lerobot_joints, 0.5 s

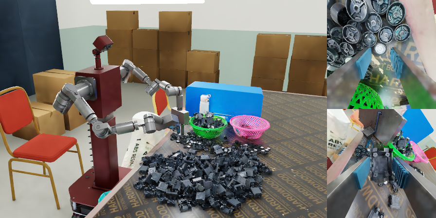R joints -38 76 50 -63 86 60 -90, 530 -18 138, 24 84 -49, 87 3 49, 40. L joints -151 -106 145 -37 -39 87 82, 520 145 21, 5 -2 -100, -80 60 -6, 35. Camera 1034 -1616 863, -32 88 -34, 94 34 0
{"right_j1.pos": -38.1, "right_j2.pos": 75.9, "right_j3.pos": 49.8, "right_j4.pos": -63.0, "right_j5.pos": 86.4, "right_j6.pos": 60.0, "right_j7.pos": -90.3, "right_grip.pos": 54, "left_j1.pos": -151.3, "left_j2.pos": -106.3, "left_j3.pos": 145.1, "left_j4.pos": -37.3, "left_j5.pos": -38.6, "left_j6.pos": 87.3, "left_j7.pos": 82.2, "left_grip.pos": 47}

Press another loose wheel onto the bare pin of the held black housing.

{"right_j1.pos": -38.0, "right_j2.pos": 76.2, "right_j3.pos": 49.6, "right_j4.pos": -63.2, "right_j5.pos": 86.3, "right_j6.pos": 60.0, "right_j7.pos": -90.2, "right_grip.pos": 0, "left_j1.pos": -150.6, "left_j2.pos": -107.0, "left_j3.pos": 145.6, "left_j4.pos": -37.2, "left_j5.pos": -38.2, "left_j6.pos": 86.9, "left_j7.pos": 81.5, "left_grip.pos": 46}
